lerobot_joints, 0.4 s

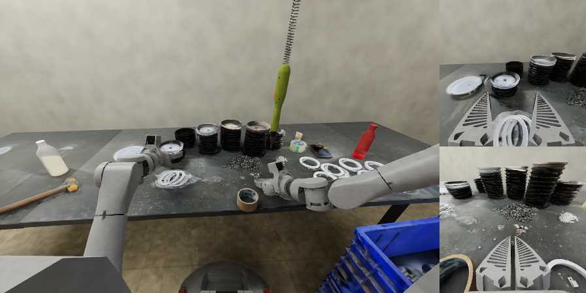R joints 10 -58 -145 -114 91 19 -31, 367 -159 24, 77 29 -57, 35 -94 0, 7. L joints 80 4 -6 -124 -1 64 -5, 436 278 144, 91 0 -42, 0 -100 -1, 118. Base. Camera -232 24 567, 87 0 -50, 0 -100 -1
{"right_j1.pos": 9.9, "right_j2.pos": -57.9, "right_j3.pos": -144.9, "right_j4.pos": -114.2, "right_j5.pos": 90.8, "right_j6.pos": 18.8, "right_j7.pos": -31.1, "right_grip.pos": 6, "left_j1.pos": 80.2, "left_j2.pos": 4.4, "left_j3.pos": -5.5, "left_j4.pos": -124.5, "left_j5.pos": -1.4, "left_j6.pos": 63.8, "left_j7.pos": -5.4, "left_grip.pos": 99, "forward.pos": 0.0, "left.pos": 0.0, "turn_left.pos": 0.0}

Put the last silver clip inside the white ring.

{"right_j1.pos": 14.8, "right_j2.pos": -61.3, "right_j3.pos": -146.6, "right_j4.pos": -117.5, "right_j5.pos": 91.4, "right_j6.pos": 15.2, "right_j7.pos": -30.7, "right_grip.pos": 3, "left_j1.pos": 80.2, "left_j2.pos": 4.4, "left_j3.pos": -5.5, "left_j4.pos": -124.5, "left_j5.pos": -1.4, "left_j6.pos": 63.8, "left_j7.pos": -5.4, "left_grip.pos": 99, "forward.pos": -0.1, "left.pos": 0.0, "turn_left.pos": 0.0}
